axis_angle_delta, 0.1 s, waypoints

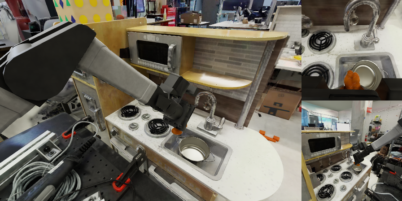R 590 -102 165, 69 -5 -72, -5 -100 2, 37. Camera 202 -311 575, 62 57 -54, 66 -75 -4

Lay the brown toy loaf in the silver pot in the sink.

position: 1.2 -3.2 -1.2; rotation: 0.11 -0.19 -0.97 10.1; gripper: 3.1
